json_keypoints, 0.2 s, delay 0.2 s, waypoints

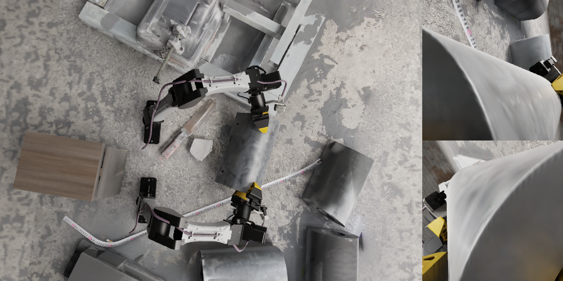R 431 -83 155, 25 89 -37, -49 -21 -84, 62. L 480 159 164, 34 -87 -36, -15 -43 89, 94. Camera 276 -10 1188, -1 10 -100, 100 5 0
{"right": {"points": [400.7, -190.3, 200.0, 451.4, -74.6, 189.9, 411.0, -91.7, 121.0]}, "left": {"points": [439.3, 263.6, 207.6, 471.2, 134.9, 214.9, 488.7, 183.6, 113.8]}}

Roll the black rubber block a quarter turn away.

{"right": {"points": [412.6, -193.4, 208.9, 462.5, -79.6, 193.0, 434.0, -98.5, 130.1]}, "left": {"points": [421.4, 274.9, 189.2, 446.4, 147.9, 208.2, 484.0, 184.5, 118.4]}}
